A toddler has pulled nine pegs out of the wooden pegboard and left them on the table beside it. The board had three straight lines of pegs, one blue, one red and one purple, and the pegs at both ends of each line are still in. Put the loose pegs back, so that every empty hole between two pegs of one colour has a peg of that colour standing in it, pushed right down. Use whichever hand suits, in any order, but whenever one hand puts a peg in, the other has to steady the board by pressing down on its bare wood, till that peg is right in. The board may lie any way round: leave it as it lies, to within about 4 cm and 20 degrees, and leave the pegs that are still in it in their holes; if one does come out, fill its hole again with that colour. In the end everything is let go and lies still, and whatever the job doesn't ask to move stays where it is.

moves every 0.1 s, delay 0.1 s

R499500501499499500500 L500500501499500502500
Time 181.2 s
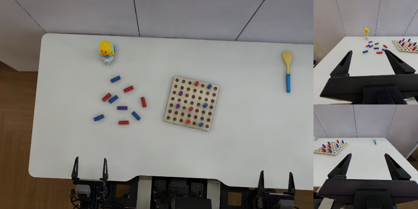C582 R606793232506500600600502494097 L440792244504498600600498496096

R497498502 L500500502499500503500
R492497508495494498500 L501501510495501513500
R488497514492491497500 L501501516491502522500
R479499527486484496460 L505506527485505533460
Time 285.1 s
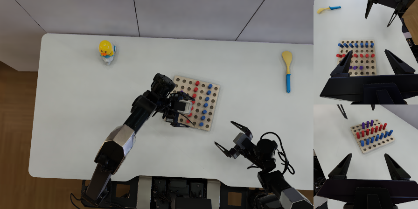C582 R562803268433548557564499577096 L530796285579559484479502402096

hold
hold
hold
hold
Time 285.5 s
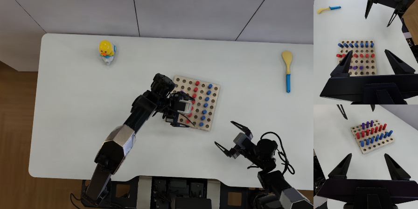C582 R562802268433548557564499577096 L530796285579559484479502402096

hold
hold
hold
hold
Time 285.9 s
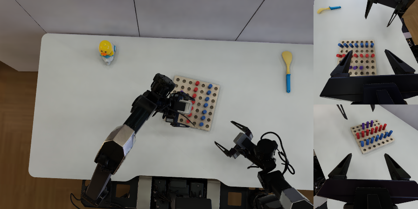C582 R562802268433548557564499577096 L530796285579559484479502402096

hold
hold
hold
hold
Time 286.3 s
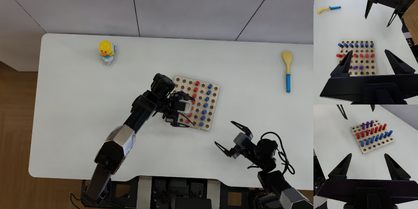C582 R562802268433548557564499577096 L530796285579559484479502402096

done
